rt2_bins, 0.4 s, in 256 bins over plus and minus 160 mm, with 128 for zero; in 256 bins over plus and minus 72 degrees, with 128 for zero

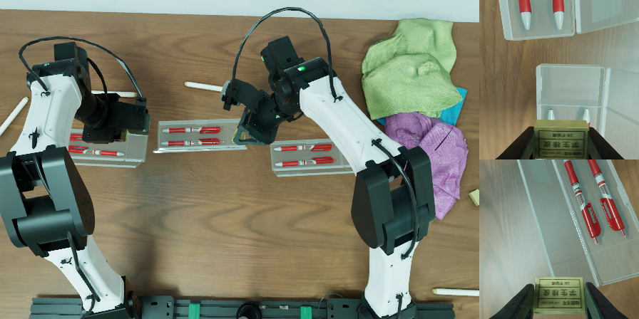R 366 26 127, -12 57 -81, 92 -25 -31, 33. L 379 289 92, 5 -23 -97, -100 3 -6, 33. Camera 37 40 930, 32 -2 -95, 1 -100 2

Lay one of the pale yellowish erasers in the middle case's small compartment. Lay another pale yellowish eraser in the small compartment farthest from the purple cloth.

0 147 120 83 133 108 143 255 126 128 113 127 129 128 255
